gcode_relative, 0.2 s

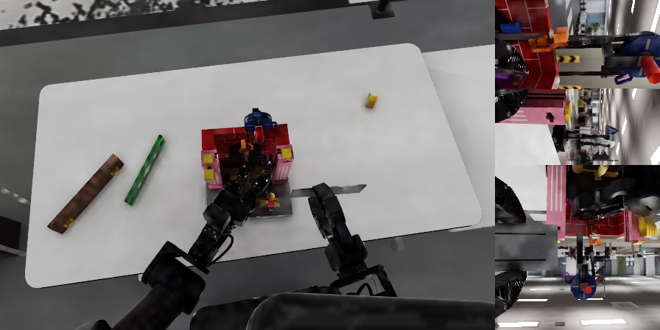R 316 -124 218, 99 14 -8, 8 1 100, 57. L 433 -36 135, 71 -70 1, -70 -71 0, 17. Camera 141 58 925, 35 -7 -93, -19 -98 0

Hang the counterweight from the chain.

T1 G91 G1 X0.0 Y0.0 Z0.0 A0.0 B0.0 C0.0 S16.5
T2 G91 G1 X2.8 Y-2.9 Z-0.6 A0.0 B0.0 C0.0 S16.9
